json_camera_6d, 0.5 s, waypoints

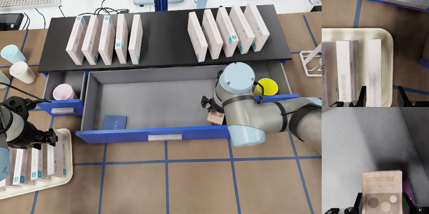R 215 18 788, 10 28 95, 94 29 -18, 56. L -388 127 701, 5 41 91, 97 -23 5, 44. Camera 808, -5 -41 -91
{"right": {"position": [0.215, 0.018, 0.788], "rotation": [0.325, -0.917, 0.233, 0.940, 0.287, -0.185], "gripper": 0.056}, "left": {"position": [-0.388, 0.127, 0.701], "rotation": [-0.225, -0.884, 0.409, 0.973, -0.225, 0.049], "gripper": 0.044}}

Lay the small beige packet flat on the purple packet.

{"right": {"position": [0.225, 0.020, 0.785], "rotation": [0.333, -0.916, 0.226, 0.937, 0.295, -0.186], "gripper": 0.040}, "left": {"position": [-0.392, 0.134, 0.705], "rotation": [-0.217, -0.890, 0.401, 0.975, -0.217, 0.045], "gripper": 0.044}}
